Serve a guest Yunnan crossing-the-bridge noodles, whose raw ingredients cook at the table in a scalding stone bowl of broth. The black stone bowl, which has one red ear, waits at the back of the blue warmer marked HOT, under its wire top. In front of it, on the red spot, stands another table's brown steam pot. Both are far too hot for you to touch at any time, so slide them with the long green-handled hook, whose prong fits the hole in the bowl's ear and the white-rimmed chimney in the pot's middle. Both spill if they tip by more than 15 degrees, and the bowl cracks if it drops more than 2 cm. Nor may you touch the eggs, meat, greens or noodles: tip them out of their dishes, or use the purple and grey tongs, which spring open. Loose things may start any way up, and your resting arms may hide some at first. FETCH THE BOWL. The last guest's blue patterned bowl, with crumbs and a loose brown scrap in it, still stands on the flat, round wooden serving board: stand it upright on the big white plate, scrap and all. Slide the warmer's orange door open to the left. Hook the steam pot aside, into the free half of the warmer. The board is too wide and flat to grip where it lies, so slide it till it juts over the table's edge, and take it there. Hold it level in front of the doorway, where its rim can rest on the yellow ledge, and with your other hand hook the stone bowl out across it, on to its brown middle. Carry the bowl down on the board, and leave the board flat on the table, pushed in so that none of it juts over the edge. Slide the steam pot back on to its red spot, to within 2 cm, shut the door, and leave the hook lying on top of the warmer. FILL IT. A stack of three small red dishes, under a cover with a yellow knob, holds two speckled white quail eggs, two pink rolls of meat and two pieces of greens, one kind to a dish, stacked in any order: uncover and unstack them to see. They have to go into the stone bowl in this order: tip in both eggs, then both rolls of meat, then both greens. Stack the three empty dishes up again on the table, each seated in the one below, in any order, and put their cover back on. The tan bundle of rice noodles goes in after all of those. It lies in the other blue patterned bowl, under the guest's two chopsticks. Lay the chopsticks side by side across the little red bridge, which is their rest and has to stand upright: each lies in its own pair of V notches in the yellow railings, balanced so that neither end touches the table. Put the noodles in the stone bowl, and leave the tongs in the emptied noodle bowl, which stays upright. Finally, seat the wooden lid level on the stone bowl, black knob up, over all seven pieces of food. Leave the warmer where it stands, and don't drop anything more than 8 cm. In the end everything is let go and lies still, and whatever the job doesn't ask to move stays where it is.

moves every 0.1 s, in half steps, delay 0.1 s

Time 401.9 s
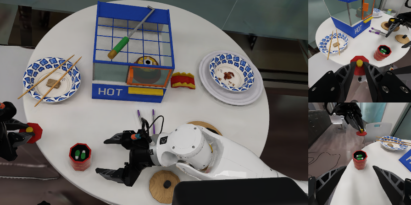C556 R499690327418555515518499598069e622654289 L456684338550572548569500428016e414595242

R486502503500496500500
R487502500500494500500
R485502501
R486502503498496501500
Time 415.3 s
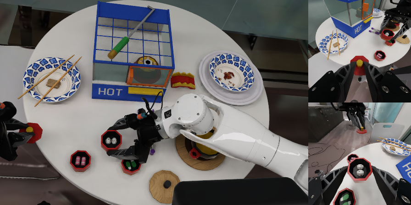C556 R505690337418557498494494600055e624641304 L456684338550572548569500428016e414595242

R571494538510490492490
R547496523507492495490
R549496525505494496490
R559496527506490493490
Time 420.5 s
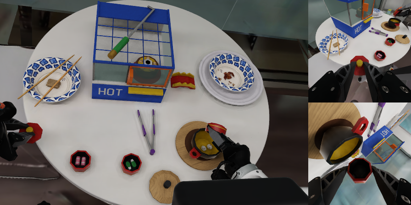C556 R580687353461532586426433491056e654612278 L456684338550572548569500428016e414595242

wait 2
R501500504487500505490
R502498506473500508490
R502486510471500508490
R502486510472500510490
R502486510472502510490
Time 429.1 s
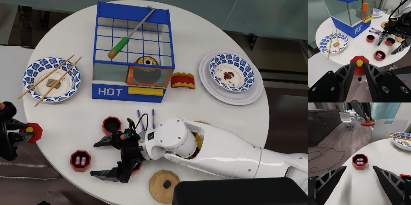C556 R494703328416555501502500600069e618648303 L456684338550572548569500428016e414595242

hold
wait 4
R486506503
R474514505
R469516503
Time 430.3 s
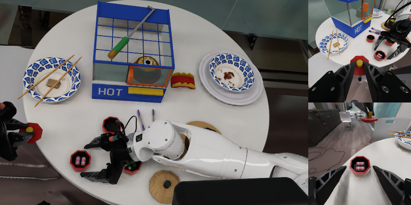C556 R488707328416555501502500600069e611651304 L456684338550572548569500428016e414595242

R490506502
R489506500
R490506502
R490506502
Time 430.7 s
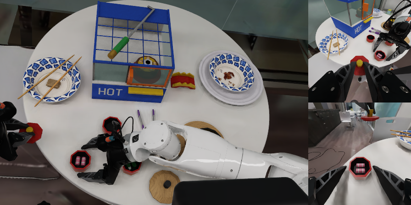C556 R486708328416555501502500600069e609651304 L456684338550572548569500428016e414595242

R490506502
R492504501
R496502501
hold
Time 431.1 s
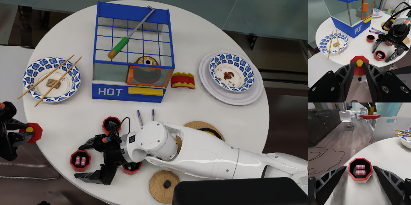C556 R484710328416555501502500600069e607652304 L456684338550572548569500428016e414595242

hold
hold
R500498500500498500460
R500498500500498500460
R500500500500500500460
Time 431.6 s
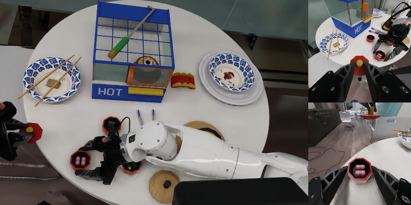C556 R484710329416555501501500600056e607652304 L456684338550572548569500428016e414595242

R499500498500500500460
R499500498500500500460
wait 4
R500480500
R500460500
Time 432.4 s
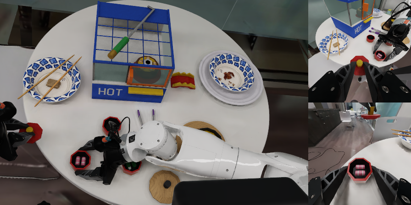C556 R484709328416555501501500600056e608652305 L456684338550572548569500428016e414595242

R524456519
R550468533
R563476539502498499490
R562476535504494499490
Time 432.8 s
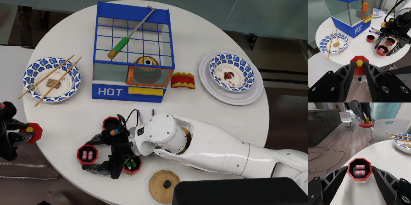C556 R490702331416555500500500600056e613648306 L456684338550572548569500428016e414595242

R564478536508490497490
R566482535509490495490
R566484535511490494490
R566482534511488494490
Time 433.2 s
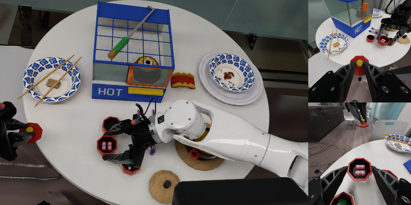C556 R503698338418557497493496600056e621641307 L456684338550572548569500428016e414595242

R566484535511486494490e532454512
R566484535509488495490e531456510
R569486537509490495490
R568486535509490495490
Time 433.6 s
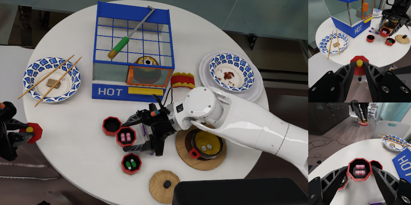C556 R515695344420560493483489598056e627633309 L456684338550572548569500428016e414595242

R569486537509492495490
R569486537509492495490
R569486537507492495490
R567484537507492495490
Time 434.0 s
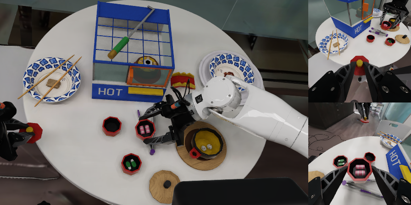C556 R529692349423563490475485596056e632627308 L456684338550572548569500428016e414595242

R569486538509492495490
R569486537509492495490
R570486534509492495490
R570486534509490495490
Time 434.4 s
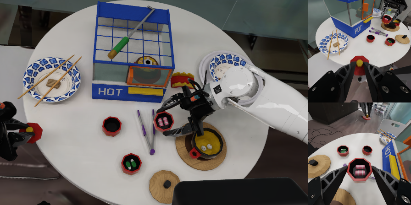C556 R542690355426566488467481592056e635623307 L456684338550572548569500428016e414595242

R570486534509490495490
R570488534511490494490
R573490531512488493490
R572490529511488494490
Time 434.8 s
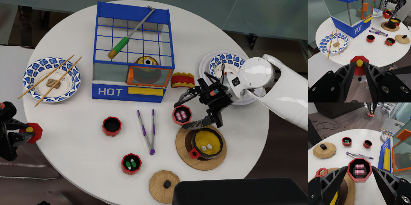C556 R556688361430570486458476587056e638620306 L456684338550572548569500428016e414595242

R574494526509490495490
R575496524507494495490
R576498521507494495490
R572510505508496497490
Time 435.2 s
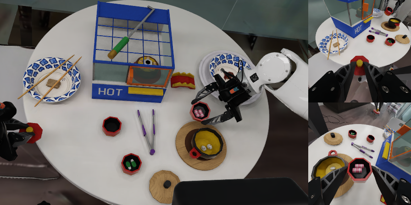C556 R570687365434573484450472582056e639617305 L456684338550572548569500428016e414595242

R569524490
R561530482502500499490
R533514486517500494490
R510498488533500490490e540466451
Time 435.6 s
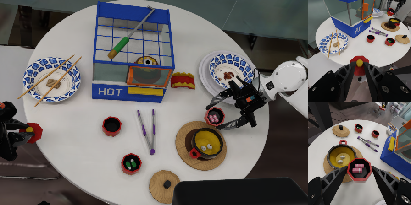C556 R582691364435575487448469579056e643616300 L456684338550572548569500428016e414595242

R495488481535498491490
R497492480535498491490
R496492482535498491490
R498494482533500490490
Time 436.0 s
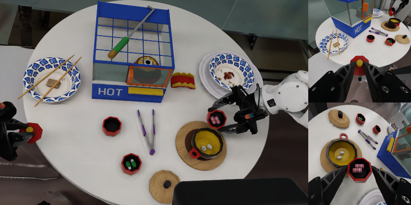C556 R582690362441580508445452569056e650609290 L456684338550572548569500428016e414595242

R498494482535500491490
R498494482535498491490
R498496482533498490490
R496496484534500490490
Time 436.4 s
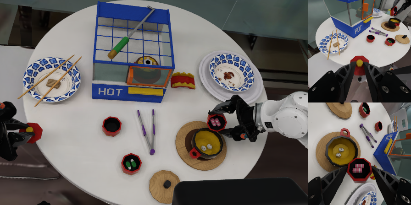C556 R581689359447579530441440554056e654604281 L456684338550572548569500428016e414595242

R496498484535500491490
R498500484533500492490
R501502485533500490490
R499502485533500490490
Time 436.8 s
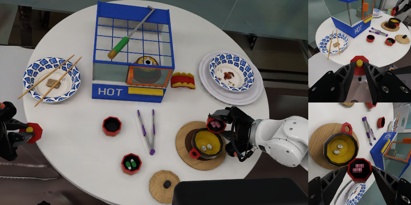C556 R581689358452572551437432537056e656601276 L456684338550572548569500428016e414595242

R497502486533500492490
R497502486533500492490
R497502486533500490490
R495502485533498490490
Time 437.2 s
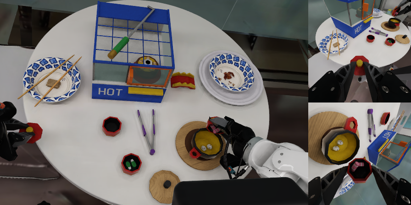C556 R581688356457559569432429518056e656602275 L456684338550572548569500428016e414595242

R495502487533498492490
R498504488533500492490
R500504489533500490490
R500504489533500490490
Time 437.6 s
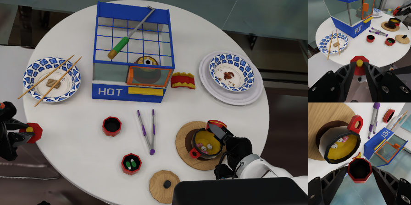C556 R580687354460541582427432498056e655607278 L456684338550572548569500428016e414595242

R502506493519502493490
R501510496
hold
R503500503
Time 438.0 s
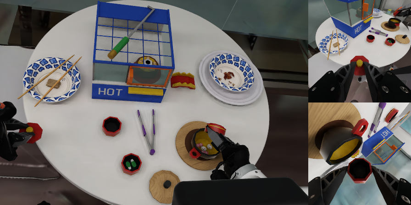C556 R580687353461533586425435491056e654612279 L456684338550572548569500428016e414595242

R503500503
R505500502
R505500502
R503500503
R503500503
R505500502
R505500502
R503500503
R503500503
R505500502
R505500502
R503500503
R503500503
R505500502
R505500502
R503500503
R503500503
R505500502
R505500502
R503500503
R503500503
R504500505486500503490
R505498509473500508490
R507486512471500508490
R504488511471500508490
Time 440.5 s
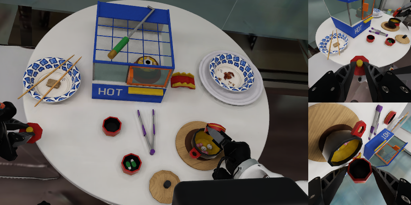C556 R580689353460544580427432501056e655608278 L456684338550572548569500428016e414595242

R505488513473500508490
R505488513473500508490
R499482526473508512490
R490476538472512517490
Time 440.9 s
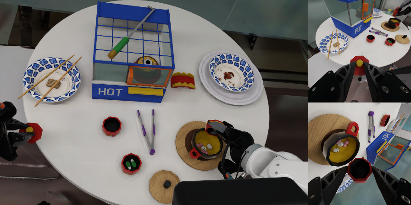C556 R580688355457558569432429517056e656602275 L456684338550572548569500428016e414595242

R466476536473512519490
R453482530473514519490
R442488517473512520490
R447492511473510520490
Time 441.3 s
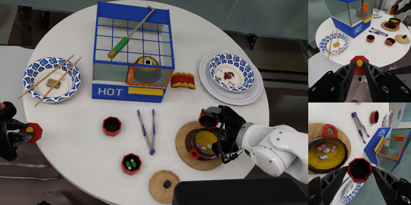C556 R573685360454566559445427540056e655605280 L456684338550572548569500428016e414595242

R443496506471510519490
R440496505471512519490
R432498501473510520490
R432500499475510518490
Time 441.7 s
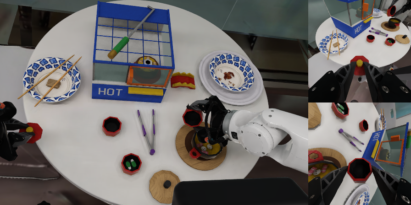C556 R560685360448571548460431560055e651611288 L456684338550572548569500428016e414595242

R453500500484506510490
R453500500485506512490
R441506496476510515490
R447504496481506513490
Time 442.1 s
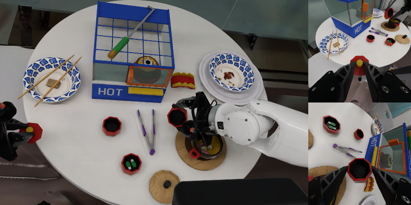C556 R548686359444572540471437572055e647616295 L456684338550572548569500428016e414595242

R448506498483506513490
R440510499476510515490
R451506499481508513490
R454510502481508513490
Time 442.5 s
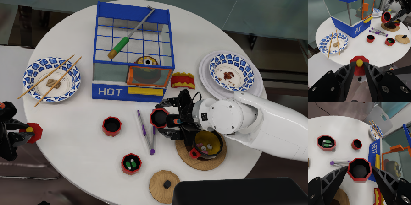C556 R536687357438572532481447582055e640623301 L456684338550572548569500428016e414595242

R441514500476510517490
R456510501483506513490
R461512504481508513490
R448516504475510518490
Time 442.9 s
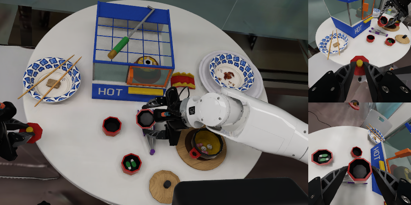C556 R527690357433569525490458590055e634628305 L456684338550572548569500428016e414595242

R437520504471510519490
R443524506469512520490
R468514505481506513490
R474514505484506510490
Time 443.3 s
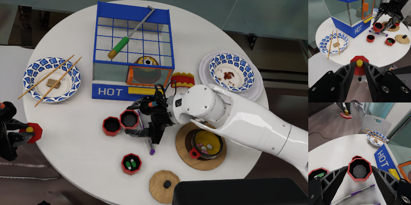C556 R515694357425564517501476597055e626635308 L456684338550572548569500428016e414595242

R468514505481508513490
R467518503481506513490
R483510506489504506490
R487508505491504505490
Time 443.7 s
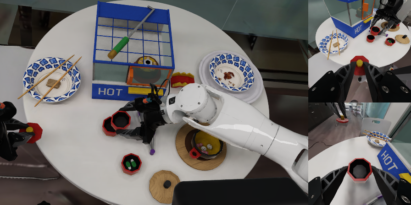C556 R509697357421560513506487599055e622639309 L456684338550572548569500428016e414595242

R484508504490504508490
R484510504491504505490
R487506505493502505490
R489504504493502505490
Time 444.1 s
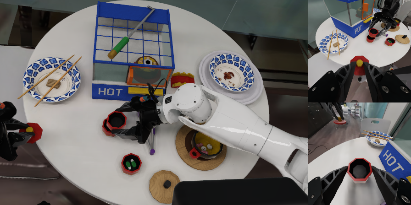C556 R506699358419558511509494599055e619641309 L456684338550572548569500428016e414595242

R491506503493502505490
R490504502493502505490
R491504503493502505490
R495502504495502504490
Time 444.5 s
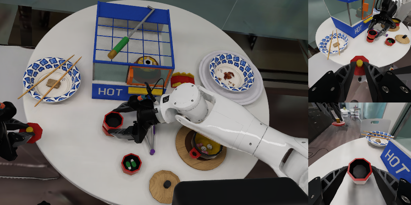C556 R504700358417556509510498599055e617643309 L456684338550572548569500428016e414595242

hold
hold
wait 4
R498504501
R499510503
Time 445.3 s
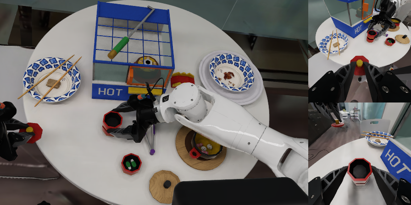C556 R504700358417555509511500599055e616643309 L456684338550572548569500428016e414595242

R500512500
R502514499
R500514500
R499514498
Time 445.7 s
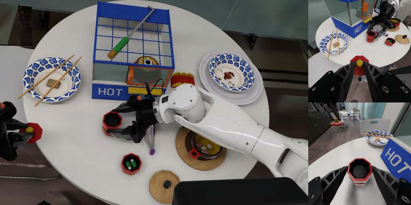C556 R503702359417554509511500599055e615644309 L456684338550572548569500428016e414595242

R501508497
hold
hold
hold
R502502499500500500515
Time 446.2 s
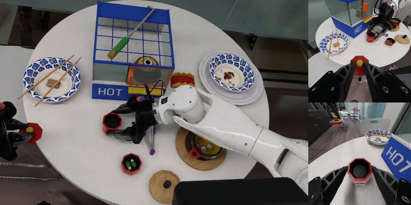C556 R503703359417554509511500599055e615644309 L456684338550572548569500428016e414595242

R502502499500500500515
R502502499500500500513
hold
hold
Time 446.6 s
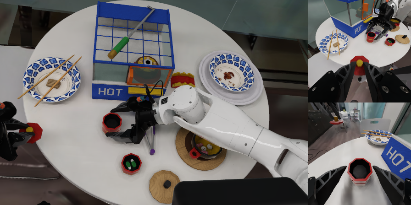C556 R503703358416554509511500599069e615644309 L456684338550572548569500428016e414595242

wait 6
R511486500
R521472499
R521460499
R521458499
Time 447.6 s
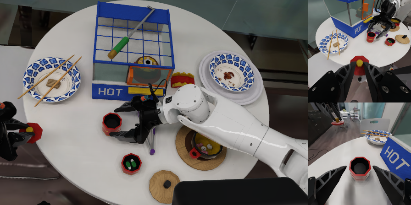C556 R507701358417555509511501599069e618642308 L456684338550572548569500428016e414595242

R526458484500484500500
R531458469500466500500
R535476457502464499500
R536498448500470500500
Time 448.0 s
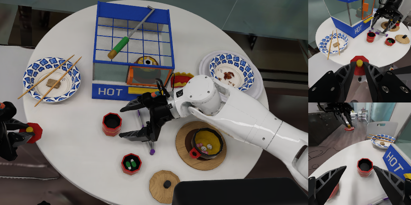C556 R512693353416554496495501600069e622638309 L456684338550572548569500428016e414595242

R527504452500476500500
R525510452500478500500
R526516448500476500500
R525520452500478500500
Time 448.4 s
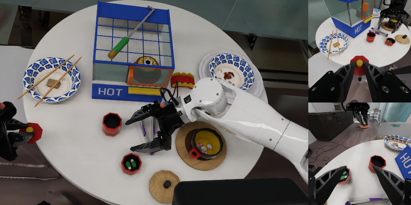C556 R519694342419554480477501597069e626635309 L456684338550572548569500428016e414595242

R517512466500486500500
R514514476500488500500
R513514476500486500500
R512514481500488500500
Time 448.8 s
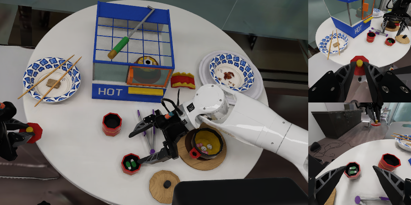C556 R523698335422555470465501594069e627635308 L456684338550572548569500428016e414595242

R507510485501490502500
R504508488500492500500
R502506489500494500500
R500504489501494502500
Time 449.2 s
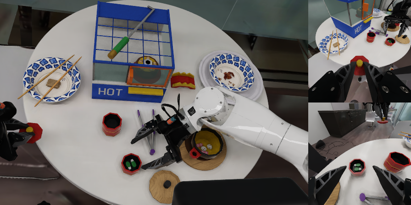C556 R525700332424555465459501591069e627635308 L456684338550572548569500428016e414595242

R503506490500494500500
R503506490500494500500
R501504491
R499502496
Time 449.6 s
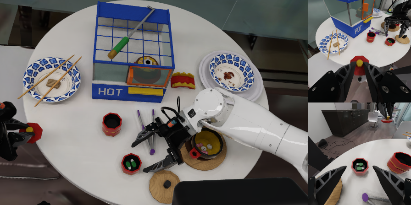C556 R526701330425554462456500590069e627635308 L456684338550572548569500428016e414595242

hold
hold
hold
R491508499
R486516497500498500500
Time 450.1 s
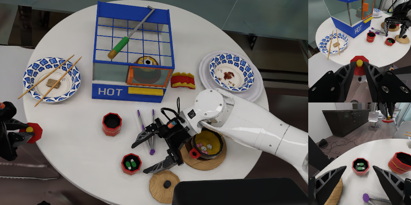C556 R526702330425554462455500589069e626636308 L456684338550572548569500428016e414595242

R482522492
R485520493
R486518492
R490510497
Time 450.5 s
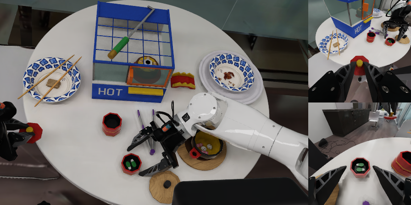C556 R523706329426555462454500589069e624638308 L456684338550572548569500428016e414595242

R492506496
R490508497
R490510495
R490510495
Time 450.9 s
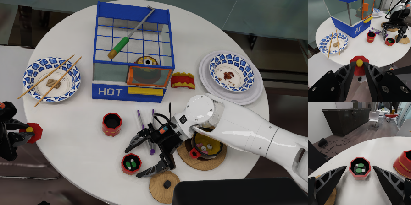C556 R522708328426555462454501589069e622639308 L456684338550572548569500428016e414595242

R492510496
R492508496
R495504498
R496500499
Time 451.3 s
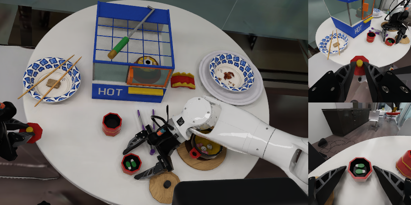C556 R521709328426555462454501589069e621640309 L456684338550572548569500428016e414595242

hold
hold
R497498499500500500460
R497498499500500500460
R497500499500500500460
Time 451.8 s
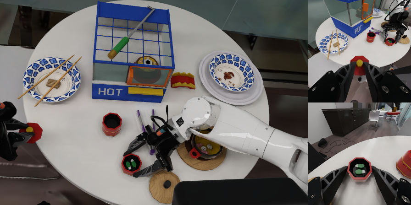C556 R521710328426555462454501589056e621640309 L456684338550572548569500428016e414595242

R497500499501500502460
R497498499501500502460
hold
hold
